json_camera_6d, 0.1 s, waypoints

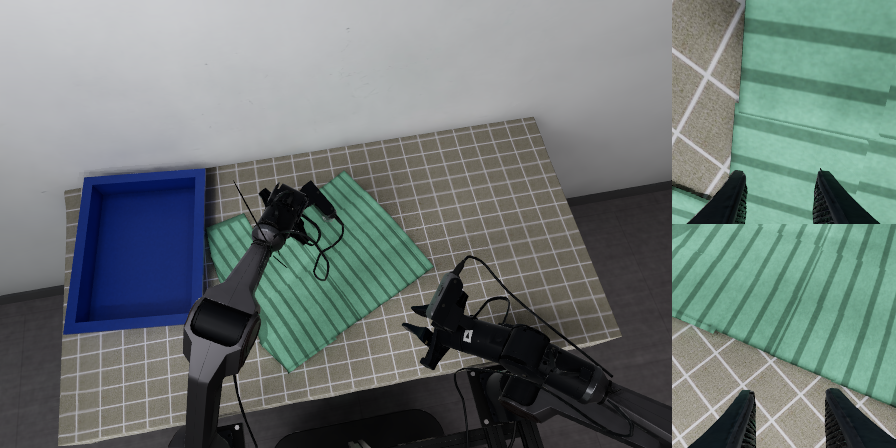R 144 175 856, -61 -6 79, 49 -81 32, 28. L -119 -5 1055, -15 15 98, 65 76 -1, 27. Camera 1036, 0 -38 -93
{"right": {"position": [0.144, 0.175, 0.856], "rotation": [-0.618, -0.587, -0.522, 0.494, -0.807, 0.323], "gripper": 0.028}, "left": {"position": [-0.119, -0.005, 1.055], "rotation": [0.740, -0.638, 0.212, 0.655, 0.756, -0.013], "gripper": 0.027}}

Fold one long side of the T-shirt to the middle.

{"right": {"position": [0.144, 0.175, 0.856], "rotation": [-0.619, -0.583, -0.527, 0.489, -0.811, 0.323], "gripper": 0.028}, "left": {"position": [-0.145, 0.000, 1.061], "rotation": [0.776, -0.581, 0.244, 0.604, 0.796, -0.027], "gripper": 0.028}}
